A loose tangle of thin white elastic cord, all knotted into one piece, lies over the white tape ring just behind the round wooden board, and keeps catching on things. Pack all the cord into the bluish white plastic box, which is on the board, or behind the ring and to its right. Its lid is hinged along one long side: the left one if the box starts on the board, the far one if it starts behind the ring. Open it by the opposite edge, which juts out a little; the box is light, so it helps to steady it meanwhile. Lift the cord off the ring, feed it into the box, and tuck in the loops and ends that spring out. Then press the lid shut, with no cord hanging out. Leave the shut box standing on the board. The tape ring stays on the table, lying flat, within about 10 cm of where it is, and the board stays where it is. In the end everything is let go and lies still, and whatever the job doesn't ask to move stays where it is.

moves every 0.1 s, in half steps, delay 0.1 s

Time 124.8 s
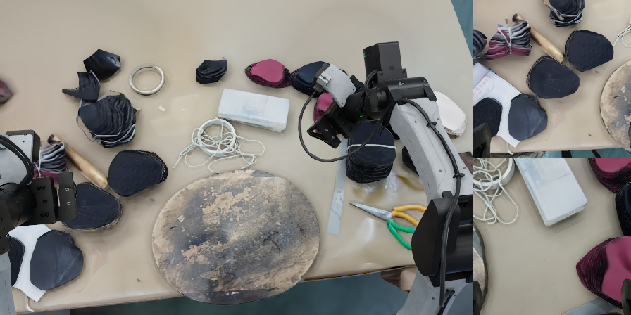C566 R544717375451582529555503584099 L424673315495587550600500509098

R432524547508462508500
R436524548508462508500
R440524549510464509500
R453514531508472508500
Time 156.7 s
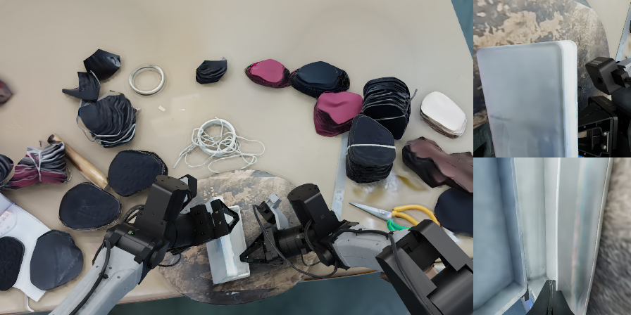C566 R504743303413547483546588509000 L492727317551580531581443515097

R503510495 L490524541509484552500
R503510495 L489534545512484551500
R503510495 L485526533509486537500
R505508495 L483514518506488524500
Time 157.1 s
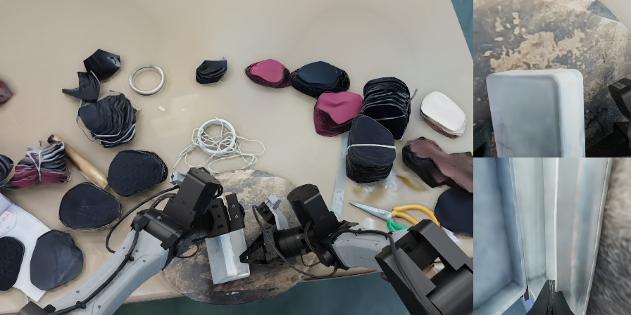C566 R504744303413547483546588509000 L492732322530589535591462516097

R505508495 L462506511509488513480
R505508495 L447510507513486507480
R505508495 L441502497517486504469
R503508495 L436490486519486505478
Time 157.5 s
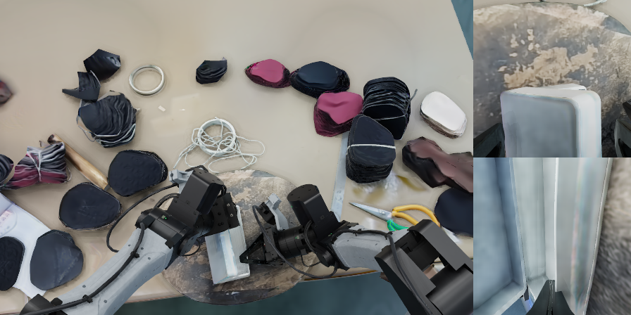C566 R504744303413547483546588509000 L488733324527587541591463518067

R503508495 L442482485523488500468
R505506497 L436494484524486496478
R505506497 L441516481516488496469
R503506497 L450532477507492496478
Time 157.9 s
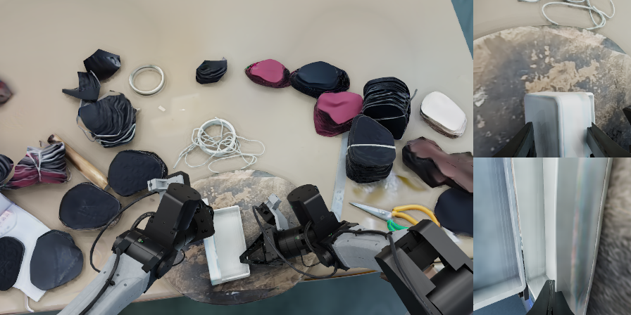C566 R504744303413547482546588509000 L482729323530578555588455517025

R503506497 L468530479500494498484
R502506499 L485520480498498500491
R504506501 L488516482498500501493
R502506500 L490516483496500501493
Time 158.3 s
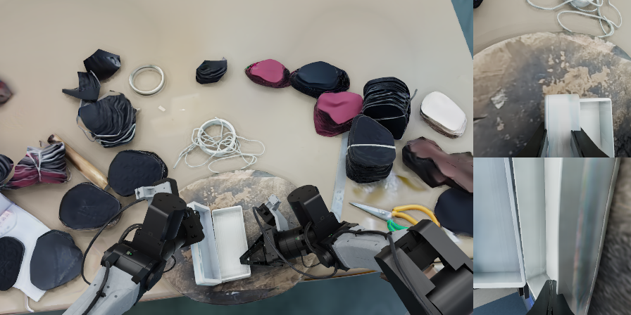C566 R504744302413547482546588508000 L479731322529577558587454518016

R502506500 L490516483496500501493
R510478509500500498500 L490514483
R516450517502502500500 L491514485
R519420530507502504500 L493514488
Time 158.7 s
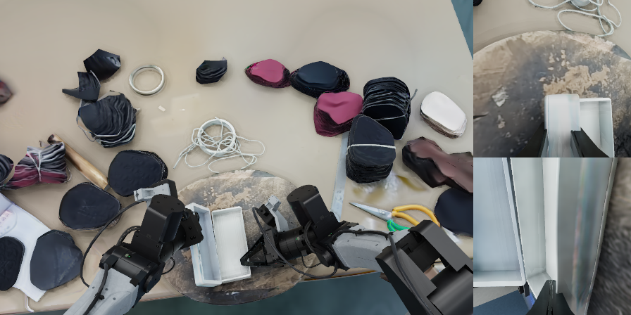C566 R505743300415549478549587505000 L478731321530576557586453517016

R508422541514504510500 L492512492
R502416573532498510514 L491512494
R498408595545490509508 L493512496
R495406600552486513500 L495510497
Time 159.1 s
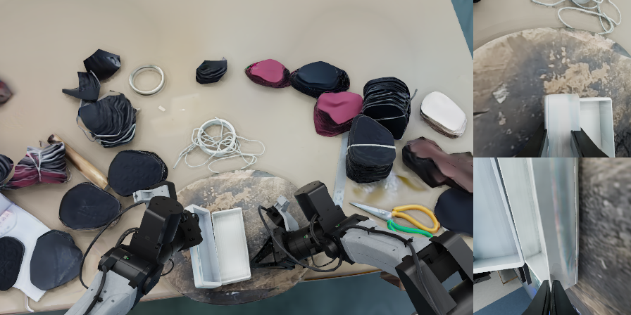C566 R510740302420555477556583501010 L478731321530576557586452518016

R497410607561478512500 L497510497
R506420605561472505505 L497508497
R508426615565470502512 L497508497
R511430618569466503510 L497508497
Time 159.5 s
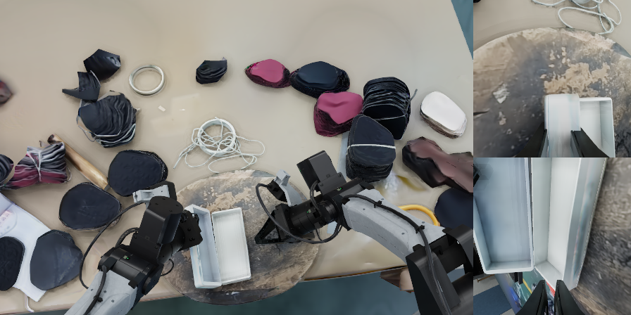C566 R512732314425562478558579521015 L478731321530576557586452518016

R512432615570466501510 L497508497
R514434615568464499507 L497508497
R512440615566466498510 L497508497
R510446616567466497507 L497508497
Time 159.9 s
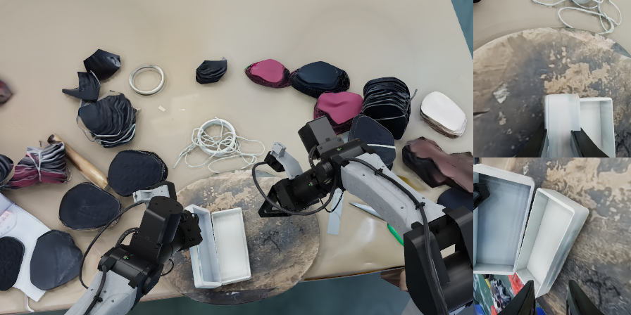C566 R515727327432571480556567548028 L478731321530576557586452518016

R504458613563466496511 L497508497
R500464612562468493509 L497508497
R488474612560468493513 L497508497
R480482610556468492509 L499508498
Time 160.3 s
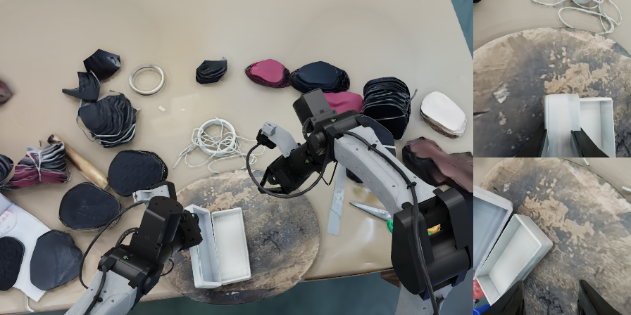C566 R515727341441580488550548572043 L478731321530576557586452518016

R469490606553468493512 L499508498
R461496597551468493509 L497508497
R462486575544474497505 L497508497
R461486573542476498509 L499508498
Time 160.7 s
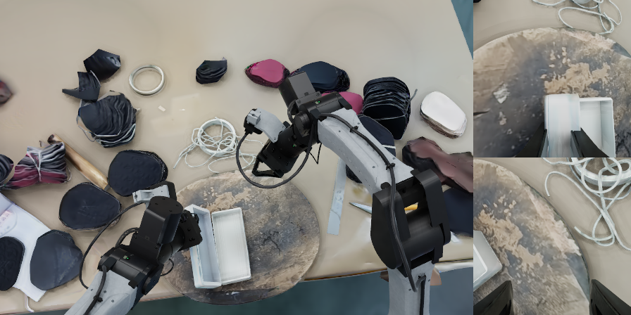C566 R512734353450586494541530586055 L478731321530576557586452518016

R462484575541478500509 L499508498
R460486576539480500505 L499508498
R467478556530484504500 L499508498
R472472553528486505509 L499508498
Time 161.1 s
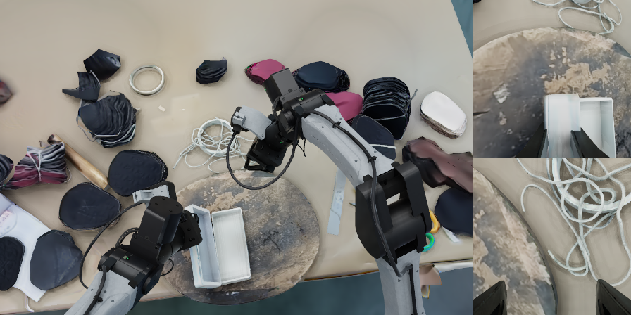C566 R509739359455589499534518592063 L478731321530576557586452518016

R473466555528488505509 L500508498
R471466557527490507500 L500510498
R471468550525490506500 L500510498497498503490
R472466544523492508500 L499510498
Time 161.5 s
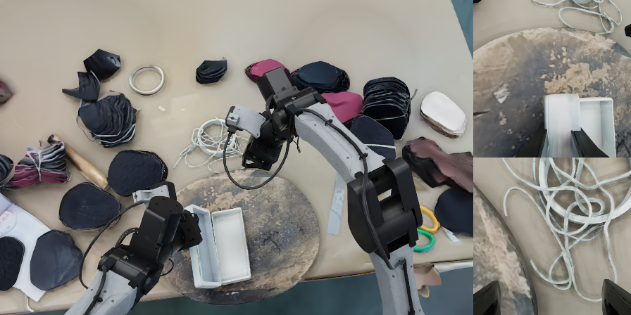C566 R508742363457590502530512595072 L478731321530576557586452518016

R474464545523492508500 L500510498
R474462545522492510500 L500510500
R474462545520492509500 L498510500
R475462543520494509500 L498510500
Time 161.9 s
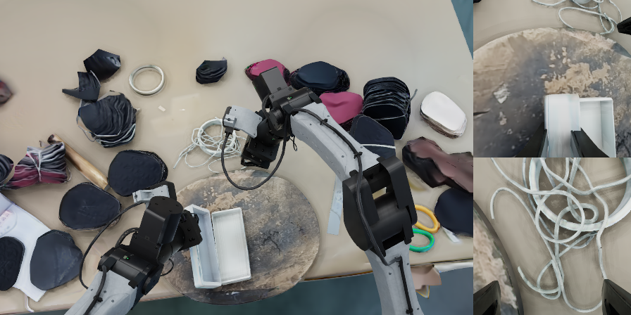C566 R507743366459591504527507596072 L478731321530576557586452518016

R476458537518496511500 L500510500
R476456531516496510500 L500510498
R476452531515496512500 L498510500
R476452531515498512500 L498510500
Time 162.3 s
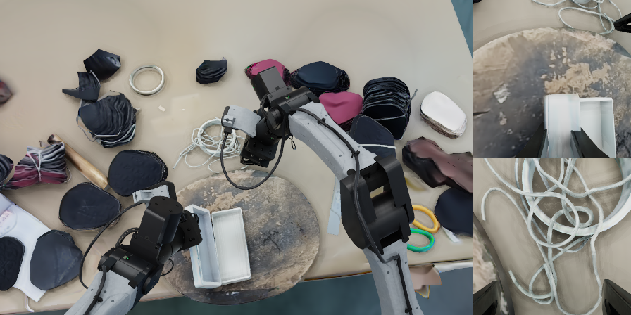C566 R507744366460591505526506597072 L478731321530576557586452518016

R478454529514498512500 L498510500
R478454529514498512500 L500510500
R481460524512498511500 L500510500
R487474511506498508500 L498510500
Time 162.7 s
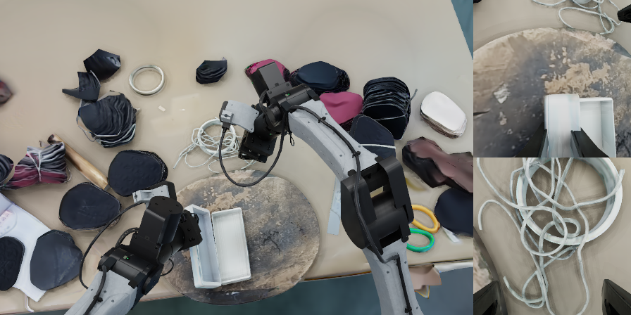C566 R505740370458590510525501597072 L478731321530576557586452518016

R493484502502498507500 L498510500
R494486500 L500510500
R496488501 L500510498
R498488500 L500510500
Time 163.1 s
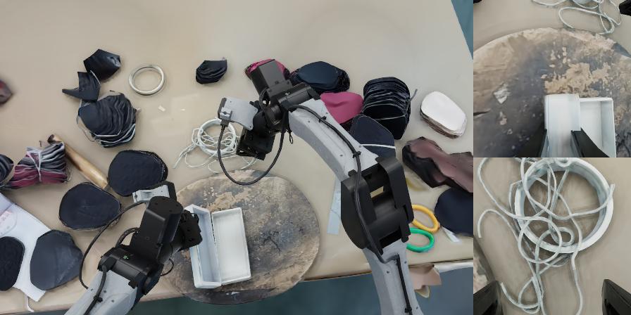C566 R504740370456589510524501597072 L478731321530576557586453518016

R500490502 L498510500
R500490502 L498510500
R501490502 L500510500
R501492502 L500510498
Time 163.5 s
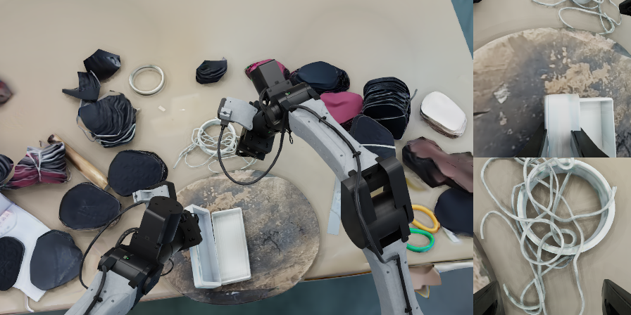C566 R504740370455589510524502597072 L478731321530576557586453518016

R501492502 L500510500
R501492502 L498510500
R501492502 L498510500
R501492502 L498510500
R501492502 L500510500
R501492502 L500510498
R501492502 L500510500
R501494502 L498510500
R501496502 L498510500
L498510500
L500510500
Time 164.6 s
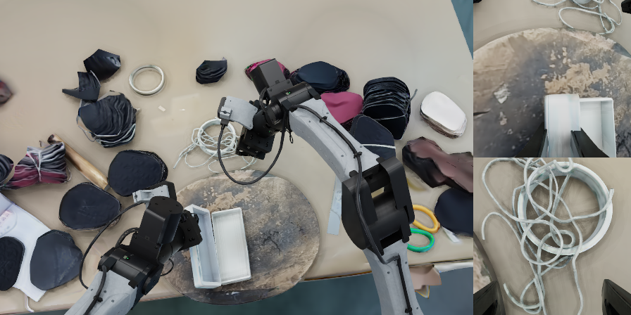C566 R504739370455589510524501597072 L478731321530576557586453518016

L500510498
R503524497499500498500 L500510498
R504542493497500497500 L498510500
R509558488493500496500 L498510500
R516572477487500493500 L498510500
R515574475487500493500 L500510500
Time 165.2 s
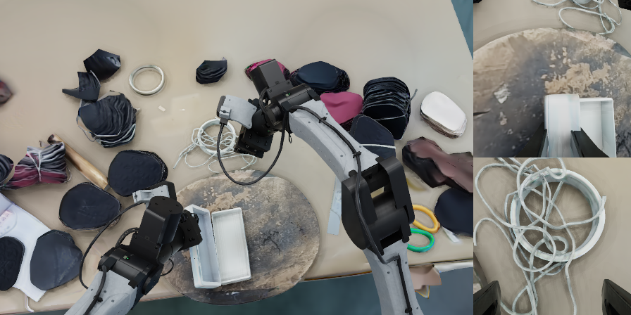C566 R503740371453588513524499597072 L478731321530576557586453518016

R515570475487500493500 L500510500
R514568479487500493500 L500510500
R510566484489500493500 L498510500
R508566485489500493500 L500510500
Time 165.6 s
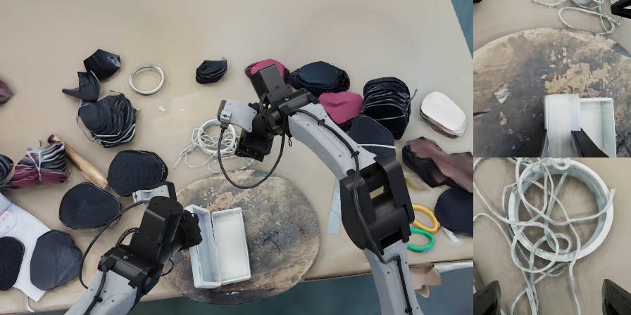C566 R503742372453587514524497597072 L478731321530576557586453518016

R510574484487500493500 L500510498
R511580482487500493500 L500510500
R511586482487500493500 L498510500
R514588477484500492500 L498508500
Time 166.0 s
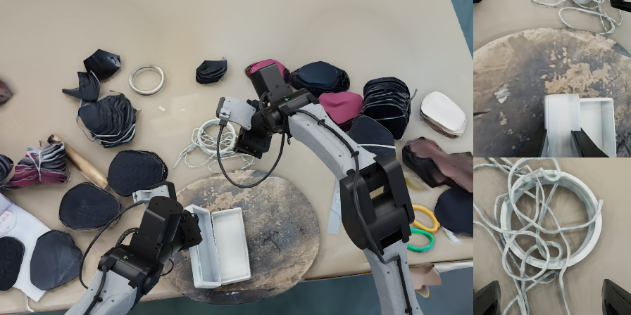C566 R502742374451586517523494597072 L478731321530576557586453518016

R515586473482500491500 L500510498
R515584473482500491500 L500508498
R513584472482500491500 L500510500
R513582472482500491500 L498510500
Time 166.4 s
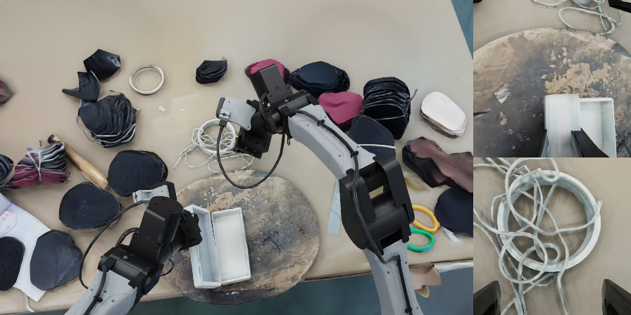C566 R502742374451586517523494597072 L478731321530576557586453518016

R514582470482500491500 L498508500
R513570474484500492500 L500510500
R508542485491500496500 L500508500
R503510497 L500510498
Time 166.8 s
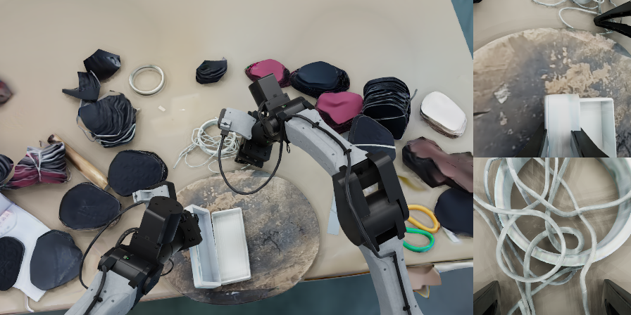C566 R503752371454588511523500597072 L478731321530576557586453518016

R503508497 L500508500
R501508496 L498510500
R501508496 L498508500
R503506497 L500510498
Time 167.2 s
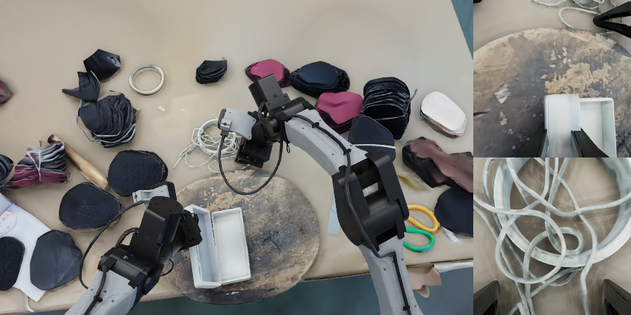C566 R503752371454588511523500597072 L478731321530576557586453518016

R503506497 L500508498
R503506497 L500508500
R503506497 L498508500
R501506496499500498495 L500508500
R501506496499500498495 L500508500
R503506497499500498493 L500508500
R505506497499502498493 L500508500
R504506499499502498493 L500508500
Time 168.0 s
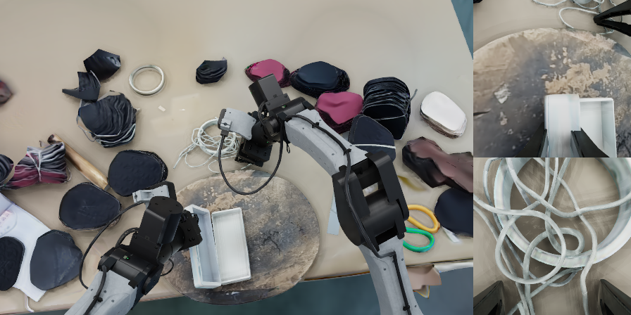C566 R503752371454588511523500597063 L478732321530576557586453518016

R505506497499502498493 L500508500
R505506497499500498493 L500508500
R505506497499500498493 L500508500
R505506497499500498493 L500510500
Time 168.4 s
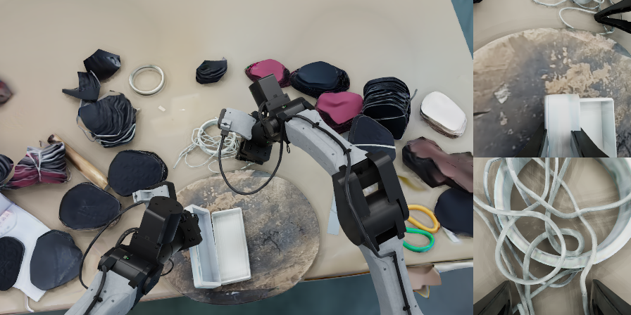C566 R503752371453588511523500597054 L478732321530576557586453518016

R505506497499502498493 L500508500
R505506497499502496493 L500508500
R505506497499502496493 L500508500
R504506499499502496493 L500508500
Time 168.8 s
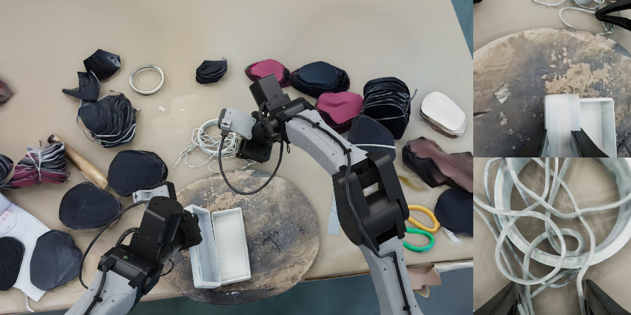C566 R503752371453588511523500597044 L478732321530576557586453518016

R506506500499502496493 L500508500
R506506500499502498493 L500508500
R504506499499502498493 L500508500
R504504499499502498493 L500508498
